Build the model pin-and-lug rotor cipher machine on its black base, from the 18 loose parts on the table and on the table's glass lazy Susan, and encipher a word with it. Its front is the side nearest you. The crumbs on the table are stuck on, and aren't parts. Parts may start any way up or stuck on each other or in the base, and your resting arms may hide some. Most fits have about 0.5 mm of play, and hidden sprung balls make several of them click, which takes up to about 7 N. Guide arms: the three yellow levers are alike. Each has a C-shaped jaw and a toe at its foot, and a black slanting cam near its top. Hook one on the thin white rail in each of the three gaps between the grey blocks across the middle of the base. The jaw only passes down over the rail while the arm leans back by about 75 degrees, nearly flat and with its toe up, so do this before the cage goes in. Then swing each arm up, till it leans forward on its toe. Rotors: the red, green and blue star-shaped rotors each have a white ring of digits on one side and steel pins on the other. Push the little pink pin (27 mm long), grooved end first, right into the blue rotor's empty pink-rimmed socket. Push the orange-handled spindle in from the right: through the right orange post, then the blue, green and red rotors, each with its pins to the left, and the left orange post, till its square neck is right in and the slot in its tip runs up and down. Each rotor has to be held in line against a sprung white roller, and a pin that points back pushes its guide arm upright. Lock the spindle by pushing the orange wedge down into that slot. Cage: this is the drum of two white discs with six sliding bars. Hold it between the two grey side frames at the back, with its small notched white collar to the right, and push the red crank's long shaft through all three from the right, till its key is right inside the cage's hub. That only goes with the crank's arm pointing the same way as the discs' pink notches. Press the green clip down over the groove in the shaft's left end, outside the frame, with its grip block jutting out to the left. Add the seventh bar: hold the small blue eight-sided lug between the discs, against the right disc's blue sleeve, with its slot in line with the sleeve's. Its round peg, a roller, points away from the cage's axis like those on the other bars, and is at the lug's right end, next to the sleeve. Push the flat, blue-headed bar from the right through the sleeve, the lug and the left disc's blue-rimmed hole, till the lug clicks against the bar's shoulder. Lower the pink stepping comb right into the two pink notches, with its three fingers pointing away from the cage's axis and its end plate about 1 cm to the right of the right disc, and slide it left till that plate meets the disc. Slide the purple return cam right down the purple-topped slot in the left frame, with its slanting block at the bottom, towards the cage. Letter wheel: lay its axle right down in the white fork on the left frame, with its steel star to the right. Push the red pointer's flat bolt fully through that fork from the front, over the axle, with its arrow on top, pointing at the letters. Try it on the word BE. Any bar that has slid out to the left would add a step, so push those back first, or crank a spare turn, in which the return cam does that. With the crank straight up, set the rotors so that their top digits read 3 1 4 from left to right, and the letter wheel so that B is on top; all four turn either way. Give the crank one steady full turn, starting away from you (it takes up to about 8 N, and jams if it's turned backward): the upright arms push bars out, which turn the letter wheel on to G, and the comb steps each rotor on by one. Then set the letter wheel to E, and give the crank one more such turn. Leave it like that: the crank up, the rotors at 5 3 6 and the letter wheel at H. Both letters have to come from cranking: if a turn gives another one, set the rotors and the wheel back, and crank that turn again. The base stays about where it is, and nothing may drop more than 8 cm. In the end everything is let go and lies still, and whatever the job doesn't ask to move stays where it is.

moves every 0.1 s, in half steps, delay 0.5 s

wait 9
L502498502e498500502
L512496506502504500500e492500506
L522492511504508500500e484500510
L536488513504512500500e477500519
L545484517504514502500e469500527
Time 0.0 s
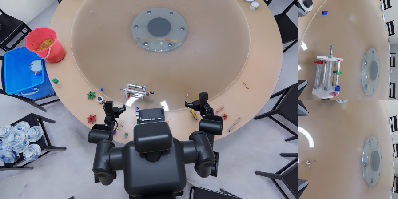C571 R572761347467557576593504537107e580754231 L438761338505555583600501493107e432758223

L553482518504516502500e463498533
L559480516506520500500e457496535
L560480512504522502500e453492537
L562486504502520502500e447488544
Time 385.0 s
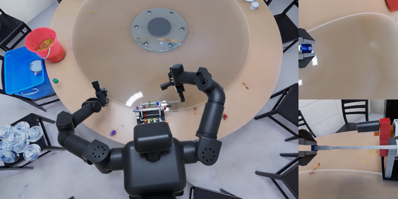C571 R560773344530568433494571570012e577678327 L395803382477570568595500533018e384711281

hold
L500480500
L500458500
L528440499498512494490
L556432494496526488490
L566440494496528486490
L562454494496526486490
L552468496498522490490
L548468495498522490490
L562468490494526488490
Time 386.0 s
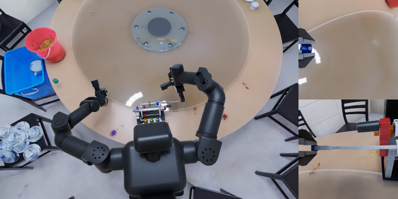C571 R560773344530568433494571570012e577678327 L399796380483573566596498526018e382707279

L548470495496520490490
L550472497498522490490
L560474490496526488490
L548474495498520492490
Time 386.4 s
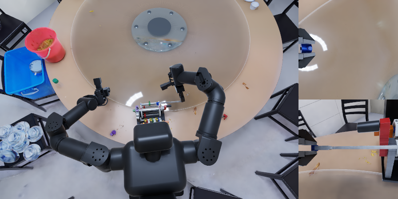C571 R560773344530568433494571570012e577678327 L412789377503577564599490508018e379702276

L550474495498522490490
L564474488494528488490
L548478497496520492490
L548476499498520490490e508504514
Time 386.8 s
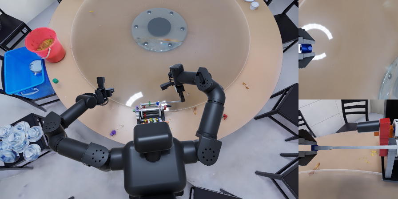C571 R560773344530568433494571570012e577678327 L423785374520579558598482491018e379699276

L560478488494526488490e511506518
L550482493496520490490
L548482495498520490490
L558480488494526488490
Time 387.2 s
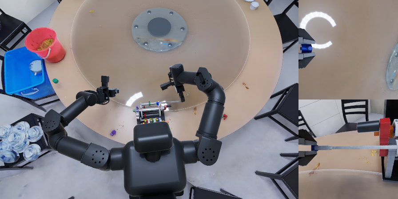C571 R560773344530568433494571570012e577678327 L435781370535579549593473476018e379698279

L550480495496520492490
L548482495498520492490
L560480486494528488490
L550484493496522490490
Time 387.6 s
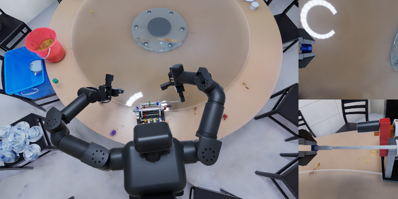C571 R560773344530568433494571570012e577678327 L446778367549578539586465462018e381698282

L548486493496520492490
L558486484494526490490
L550486491496520490490
L546488491496520490490
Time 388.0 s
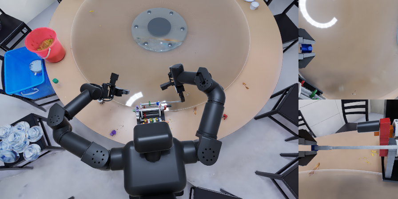C571 R560773344530568433494571570012e577678327 L457775364561575525575456450018e384698287

L557488482494526490490
L550490489496520492490
L548490489496522490490
L557490482494526488490
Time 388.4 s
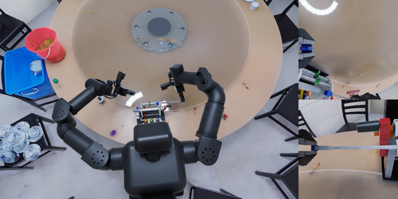C571 R560773344530568433494571570012e577678327 L469772360570571511561448440018e389698294

L552490486496520492490
L548492487496520492490
L557492480494526488490e547516531
L552494484496522490490e541516525
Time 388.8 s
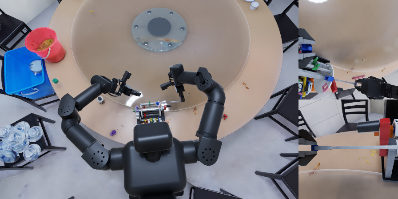C571 R560773344530568433494571570012e577678327 L479770357575565496547441434018e395698300

L544496487496516492490
L540496487496516492490
L540498485496516492490
L530502487498512494490
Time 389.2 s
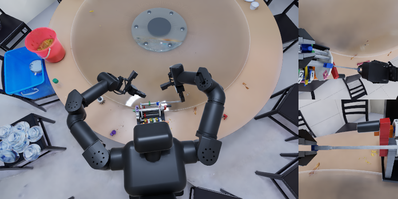C571 R560773344530568433494571570012e577678327 L490768352578559479530435430018e402699306

L520502491498508496490
L514504492498506498490
L514506494500506498490
L512506492
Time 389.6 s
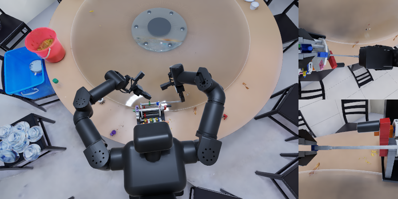C571 R560773344530568433494571570012e577678327 L499767348578553466516431429018e410701310

L510504494500504498490
L510504494
L510504494500504498490
L508504492
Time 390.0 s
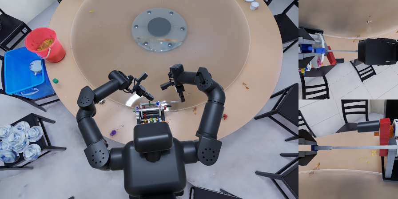C571 R560773344530568433494571570012e577678327 L503768346577550460510429430018e414703312

L506502496
L504500498
hold
hold
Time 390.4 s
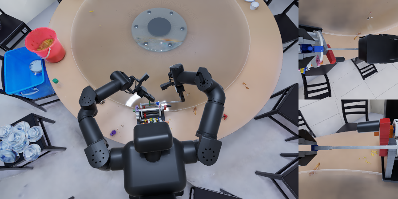C571 R560773344530568433494571570012e577678327 L505769344576549458507429430018e415704312

hold
L504506496
L504512490
L502512488500502500490
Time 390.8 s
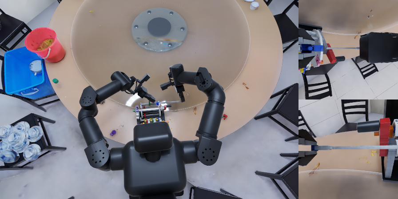C571 R560773344530568433494571570012e577678327 L506769343576549457506429430018e416704312

L500510490
L500508492
L500510492
L500510492
L500510492
L498506496
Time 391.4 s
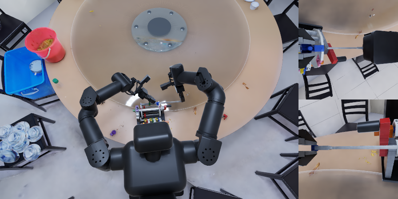C571 R560773344530568433494571570012e577678327 L507771342576549457506429430018e415705312

hold
hold
hold
hold
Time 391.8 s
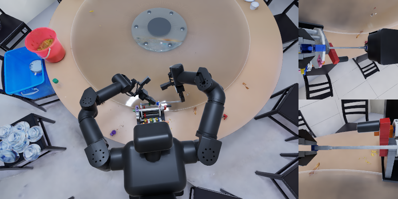C571 R560773344530568433494571570012e577678327 L507773340576549457505429430018e415706311

L504500500
L508500500
L512500500500502500490
L512500500
L508500500
hold
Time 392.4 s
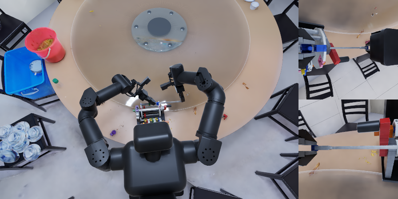C571 R560773344530568433494571570012e577678327 L507773340576549457506429430018e415706311

hold
hold
R492500500
R486498500502498500490
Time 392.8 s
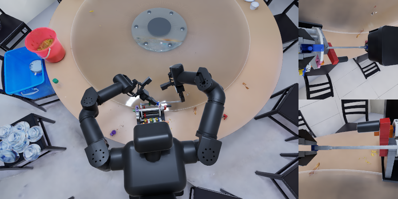C571 R560773344530568433494571570012e576678327 L509774339575549456505429429018e416706312

R486498500
R488498500
R490500500
R492500500e484490502
R492500498e482490503
R494498502
